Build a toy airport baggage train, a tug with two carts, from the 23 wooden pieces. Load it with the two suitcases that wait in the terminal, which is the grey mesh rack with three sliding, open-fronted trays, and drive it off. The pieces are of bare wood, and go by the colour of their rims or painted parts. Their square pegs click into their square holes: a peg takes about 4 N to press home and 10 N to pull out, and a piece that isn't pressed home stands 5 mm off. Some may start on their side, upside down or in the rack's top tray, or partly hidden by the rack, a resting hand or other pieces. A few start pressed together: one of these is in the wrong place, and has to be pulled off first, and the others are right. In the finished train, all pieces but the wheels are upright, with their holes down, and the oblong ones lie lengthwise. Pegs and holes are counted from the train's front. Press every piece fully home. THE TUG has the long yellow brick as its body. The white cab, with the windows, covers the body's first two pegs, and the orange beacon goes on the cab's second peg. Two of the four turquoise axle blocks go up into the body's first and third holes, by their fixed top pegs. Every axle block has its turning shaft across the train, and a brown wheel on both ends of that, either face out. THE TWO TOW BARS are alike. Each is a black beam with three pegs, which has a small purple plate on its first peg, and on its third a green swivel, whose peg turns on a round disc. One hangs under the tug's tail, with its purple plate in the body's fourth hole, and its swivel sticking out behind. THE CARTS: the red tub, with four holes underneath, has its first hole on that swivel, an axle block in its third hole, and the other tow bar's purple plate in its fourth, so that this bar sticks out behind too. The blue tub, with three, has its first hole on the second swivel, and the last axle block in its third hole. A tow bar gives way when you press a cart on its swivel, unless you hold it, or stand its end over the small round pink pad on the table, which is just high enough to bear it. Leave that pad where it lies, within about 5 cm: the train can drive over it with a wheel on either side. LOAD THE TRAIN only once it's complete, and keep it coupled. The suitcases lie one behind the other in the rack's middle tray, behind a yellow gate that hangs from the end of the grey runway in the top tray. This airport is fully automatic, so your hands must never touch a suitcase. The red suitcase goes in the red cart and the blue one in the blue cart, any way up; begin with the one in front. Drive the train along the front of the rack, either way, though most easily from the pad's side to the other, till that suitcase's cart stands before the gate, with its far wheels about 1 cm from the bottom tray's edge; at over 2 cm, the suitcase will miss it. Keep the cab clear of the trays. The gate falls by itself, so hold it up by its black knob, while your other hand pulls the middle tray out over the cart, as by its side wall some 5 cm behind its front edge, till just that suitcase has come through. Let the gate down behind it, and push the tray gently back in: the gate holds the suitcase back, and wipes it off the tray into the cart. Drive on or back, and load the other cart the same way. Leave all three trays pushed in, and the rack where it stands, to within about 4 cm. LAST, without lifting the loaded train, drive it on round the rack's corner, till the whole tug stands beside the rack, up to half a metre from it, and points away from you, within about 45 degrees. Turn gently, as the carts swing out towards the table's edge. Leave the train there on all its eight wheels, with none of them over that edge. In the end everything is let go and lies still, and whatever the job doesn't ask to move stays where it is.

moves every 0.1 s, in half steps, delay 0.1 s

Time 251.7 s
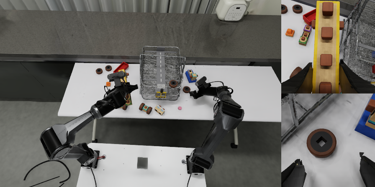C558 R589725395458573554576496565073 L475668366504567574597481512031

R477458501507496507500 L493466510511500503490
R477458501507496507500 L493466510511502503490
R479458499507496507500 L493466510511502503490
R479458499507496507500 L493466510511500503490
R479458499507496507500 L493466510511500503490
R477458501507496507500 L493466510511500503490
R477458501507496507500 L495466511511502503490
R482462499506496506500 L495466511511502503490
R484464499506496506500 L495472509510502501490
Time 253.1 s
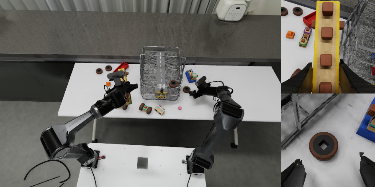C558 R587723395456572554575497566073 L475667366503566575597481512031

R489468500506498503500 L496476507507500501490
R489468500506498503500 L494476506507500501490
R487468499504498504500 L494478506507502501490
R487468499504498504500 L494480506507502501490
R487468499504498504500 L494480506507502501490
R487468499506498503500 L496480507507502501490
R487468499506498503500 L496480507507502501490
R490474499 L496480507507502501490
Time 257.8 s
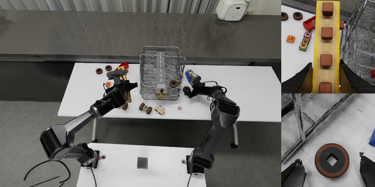C558 R580728399454571553575499566073 L475664367503564577598482511031

R496512513
R495510514
R495512514
R493510513
R496506510
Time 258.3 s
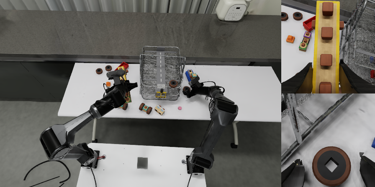C558 R579731401454571554575499566073 L475664367503564577598482511031

R500502508
R502500507
R503500506
R502500504
R502502504
R502500504
R502500504
R502500504
R502500504
R502502504
hold
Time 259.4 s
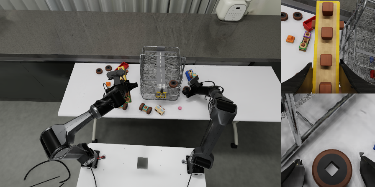C558 R578731401454571554575499566073 L475664367503564577598482511031

hold
hold
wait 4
R500500500500500500465
R500500500500500500465
R500500500500500500478
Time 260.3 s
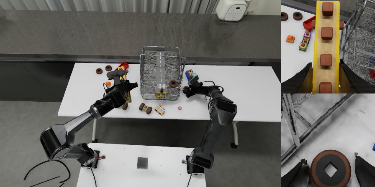C558 R579731402454571554575499566055 L475664367503564577598482511031

R500500500500500500488
R500500500500500500488
R500500500500500500488
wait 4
R499486499 L499504499
R499472499 L499506499499500501490
R503450500 L499506499
R507430501500504500490 L499508499
R516416507503512503490 L499508499
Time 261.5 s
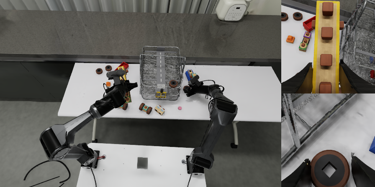C558 R579728402454571554575498566051 L475664367503564577598481511031

R527412512507520504490 L499508499
R532420516507522504490 L499508499
R539420517509526505490 L499508499
R541416517510528507490 L500506500
R544416517510528507490
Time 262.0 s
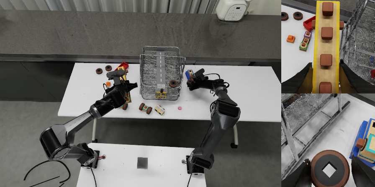C558 R583713405459567561582498557051 L475664367503564577598482511031

R547410517511530505490
R548408516513532507490
R547408514514532505490
R548406513516532507490
R548404510516532507490
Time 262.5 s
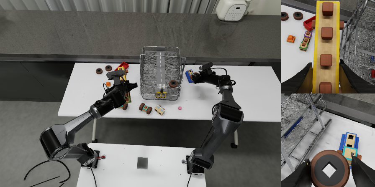C558 R588697408465561571590500544051 L475664367503564577598482511031

R550404509516532507490
R550402506517532508490
R550400503519532509490
R550402503519532509490
R550398500520532508490
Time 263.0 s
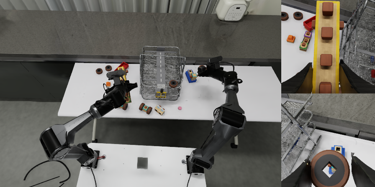C558 R593680408473553580595504530051 L475664367503564577598482511031

R549396497521532509490
R549398495520530508490
R546396492521530509490
R546396489523530511490
R548396488523530511490
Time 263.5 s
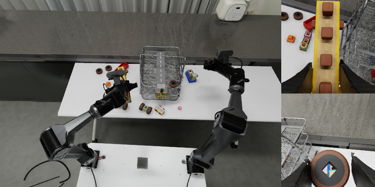C558 R598663407480544588598509518051 L475664367503564577598482511031

R548394485524530512490
R546392483524530512490
R545396482526530511490
R543394478527530512490
R545394473527530512490
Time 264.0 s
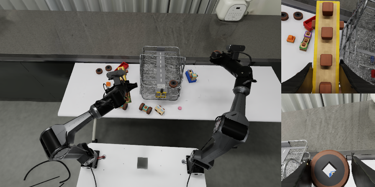C558 R601646403487533594598516508051 L475664367503564577598482511031

R545396473526530514490
R542394471527528515490
R542394468529528513490
R542398468527528512490
R540396464529526513490
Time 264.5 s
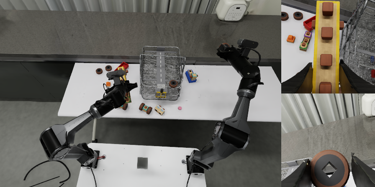C558 R602629397494521598597526501051 L475664367503564577598482511031

R539398462530526515490
R539400462529526513490
R537400458530526515490
R537400455532524516490
R537404455531524513490
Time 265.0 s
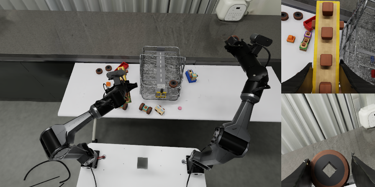C558 R603613390499508600594535498051 L475664367503564577598482511031

R526408458530520518490
R516410463530518523490
R497448492522508529490
R482484522512500531490
R487504534508500524490
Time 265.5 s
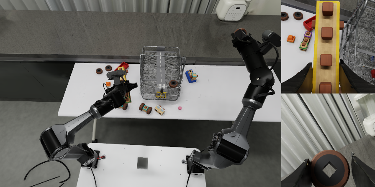C558 R598600383501497600588548501051 L475664367503564577598482511031

R485520541501500525490
R481530549498498526490
R486532550498500526490
R480536550496498524490
R474536550495498526490
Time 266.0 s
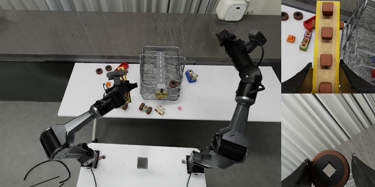C558 R585605388488501599578562509051 L475664367503564577598482511031

R477532547495500526490
R473534546495500526490
R467534543494500524490
R467534543493500521490
R464534540493500521490
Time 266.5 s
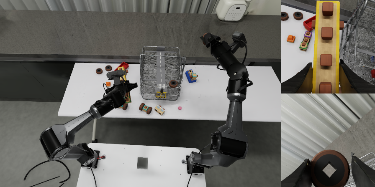C558 R571613393476508597565575510051 L475664367503564577598482511031

R460534539492500523490
R461534538493500521490
R460534534492500520490
R457534534491500519490
R457530531492500520490
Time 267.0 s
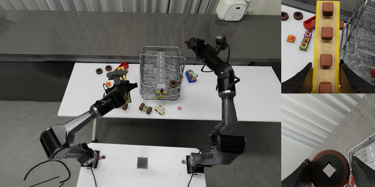C558 R556622396463515592553584508051 L475664367503564577598482511031

R457532528491502519490
R451534525489502517490
R452532524491502519490
R452532521490502516490
R451532520490502516490
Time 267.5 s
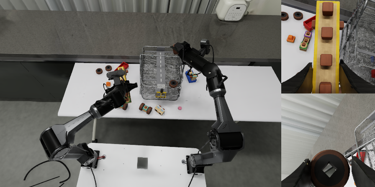C558 R540631395452522585542591501051 L475664367503564577598482511031

R452528518490502516490
R451530517492502514490
R449532513490502513490
R449530513490502513490
R449530510490502513490
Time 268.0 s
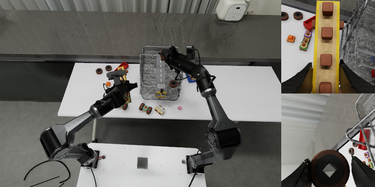C558 R524639392442528577533594491051 L475664367503564577598482511031

R449530507489504512490
R451530505490504510490
R448530503490504510490
R448530500490502510490
R449530501489504509490
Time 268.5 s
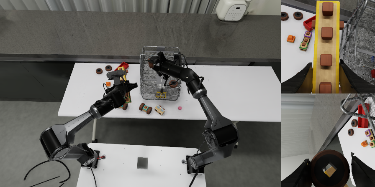C558 R509647387434534567527594480051 L475664367503564577598482511031

R452530498490504507490
R455526498490504507490
R463522501494506506490
R472516506497508506490
R488508516503510503490
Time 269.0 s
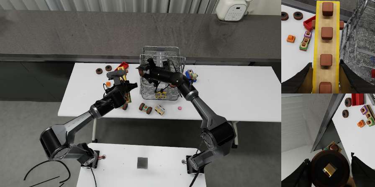C558 R496654379428539557524592468051 L475664367503564577598482511031

R492504520504510501490
R495504520506510503490
R495502520506510503490
R495502520506510503490
R496500521506510503490
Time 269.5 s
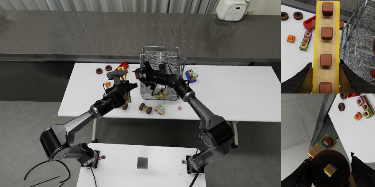C558 R492657376426541554524590464051 L475664367503564577598482511031

R498500523506512503490
R498500523506512503490
R498500523506512503490
R503498525510512501490
R508496530511512500490
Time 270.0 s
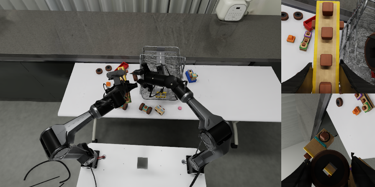C558 R489658374425542552523589461051 L475664367503564577598482511031

R511494532511512500490
R511492532513512501490
R511490532513512501490
R509490531513512501490
R509490531511512500490
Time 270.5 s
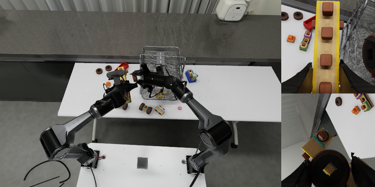C558 R489659374425542551524589461051 L475664367503564577598482511031

R509490531511512500490
R509490531513512501490
R509488531513512501490
R509488531513512501490
R511488532513512501490
R511488532513512501490
R511488532513512501490
R509488531513512501490
R509488531513512501490
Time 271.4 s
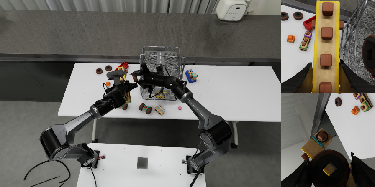C558 R489659374426543552524589461051 L475664367503564577598482511031

R508488527511510500490
R508490524511510500490
R508490524510510501490
R509488525510510501490
R509488522510508501490
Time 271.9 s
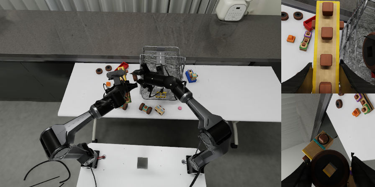C558 R489659375426542553523589461051 L475664367503564577598482511031

R509488522510508501490
R509490522510508501490
R508488521510508501490
R508490521510508501490
R509490522510510501490
R509490522510510501490
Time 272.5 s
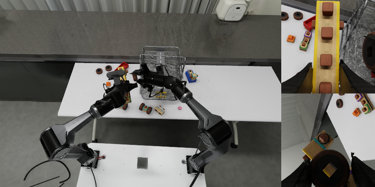C558 R489659375426542553524589462051 L475664367503564577598482511031

R509490522507510501490
R509490522507510501490
R508490521507508501490
R508490521510508501490
R508490521510508501490
R503496523507504501490
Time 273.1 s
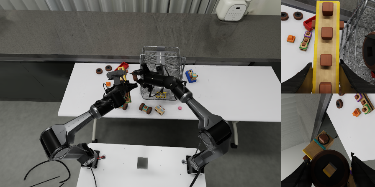C558 R489659375426542553523589462051 L475664367503564577598482511031

R501504523501502501490
R498508540503502503490
R499508559504504504490
R502504571509506505490
R503502569510508507490
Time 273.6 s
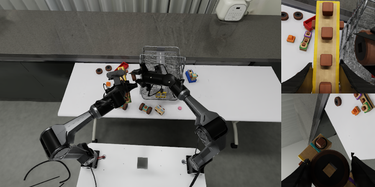C558 R487663379424542550523589460051 L475664367503564577598482511031

R504498559511508505490
R505494549510508504490
R508488546510508504490
R510486542510508504490
R512484534510508504490
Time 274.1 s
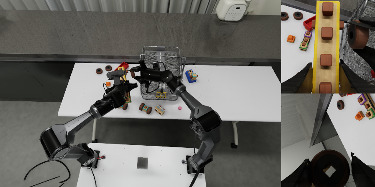C558 R485666387423540550521590461051 L475664367503564577598482511031

R506484522509508503490
R500482517509508503490
R502480516509508503490
R499480516509508503490
R496482513507508501490
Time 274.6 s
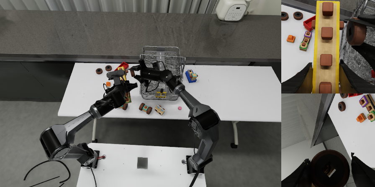C558 R485667388423539550521590461051 L475664367503564577598482511031

R499482513507508501490
R503480514507508501490
R507480515509508503490
R509480517509508503490
R509480517507508501490
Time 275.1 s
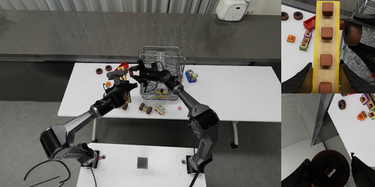C558 R483667388423539550521590461051 L475664367503564577598482511031

R507482515507508501490
R509480514509508503490
R509482514510508501490
R509482514508508500490
R509482514507508501490
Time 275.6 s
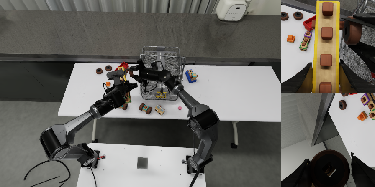C558 R483666388423539550520590461051 L475664367503564577598482511031

R510482512507508501490
R512482514507508501490
R509482514507508501490
R509482514507508501490
R509482514507506501490
R509482514508506500490
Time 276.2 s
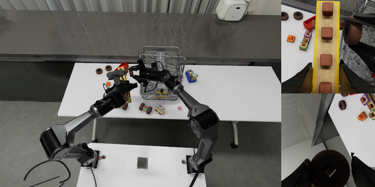C558 R483667388423539550520590461051 L475664367503564577598482511031

R507482513508506500490
R509482511508506500490
R509482511507506501490
R509482511507506501490
R509482511508506500490
R509482511508506500490
R509482511507506501490
R509482511507506501490
R509482511508506500490
R509482511508506500490
R509482511507506501490
R509482511507506501490
R509482511508506500490
R509482511508506500490
R509482511507506501490
R509482511507506501490
R509482511508506500490
R509482511508506500490
R509482511507506501490
R509482511507506501490
R509482511508506500490
R509482511508506500490
R509482511507506501490
R509482511507506501490
R509482511508506500490
R509482511508506500490
R509482511507506501490
R509482511507506501490
R509482511508506500490
R509482511508506500490
R509482511507506501490
R509482511507506501490
R509482511508506500490
R509482511508506500490
R509482511507506501490
R509482511507506501490
R509482511508506500490
R509482511508506500490
R509482511507506501490
R506486508507504501490
R503490506504504501490
R509486511506506500490
R513482515507508501490
R509482514507508501490
R506484511508506500490
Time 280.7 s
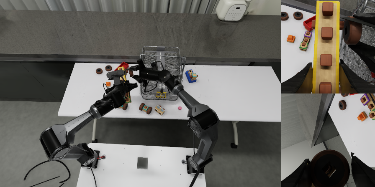C558 R483667388423539550520590461051 L475664367503564577598482512031

R503482511507506501490
R503484511508506500490
R505482513508508500490
R505482513507508501490
R506480514509508503490
R509480517509508503490
R509480517510508501490
